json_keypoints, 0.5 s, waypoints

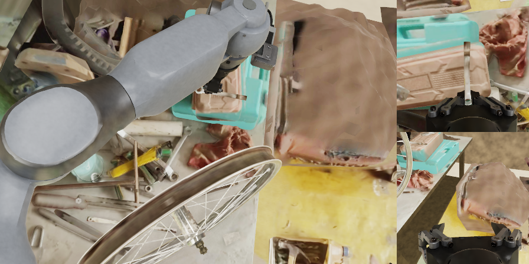R 297 -343 133, 77 19 -61, 26 -97 3, 90. L 662 22 145, 13 18 -98, -99 9 -12, 12. Camera 211 -10 911, 40 5 -91, 12 -99 0
{"right": {"points": [204.7, -366.2, 205.3, 283.1, -290.4, 130.9, 311.7, -396.4, 134.2]}, "left": {"points": [646.0, 0.5, 262.4, 646.2, 23.0, 143.4, 677.8, 20.2, 147.2]}}

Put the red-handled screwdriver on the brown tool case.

{"left": {"points": [647.7, 3.3, 258.7, 641.4, 26.6, 139.0, 686.5, 22.8, 144.5]}}
